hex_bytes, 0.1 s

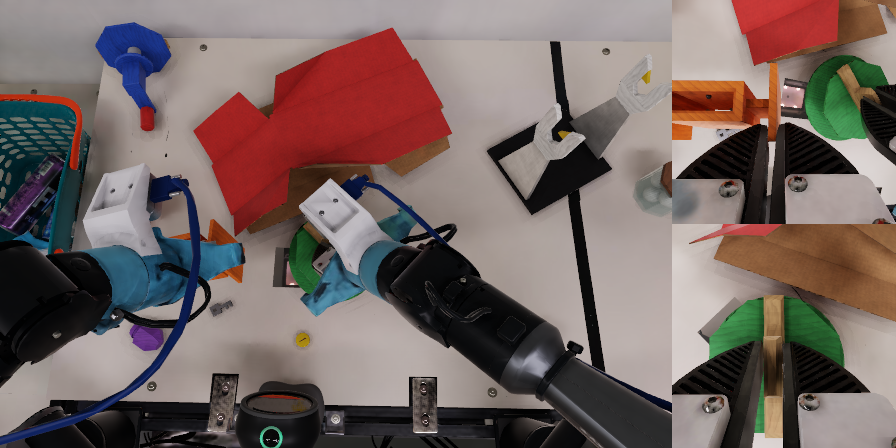R -8 602 143, -36 86 36, 72 1 69, 12. L -149 530 107, 25 92 31, 95 -29 12, 4. Camera 700, -1 96 27, 100 1 0

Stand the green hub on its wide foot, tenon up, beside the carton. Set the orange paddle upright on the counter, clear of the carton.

7EA7FE8307FC7FE808FFF7E978F80281B82D867FFF
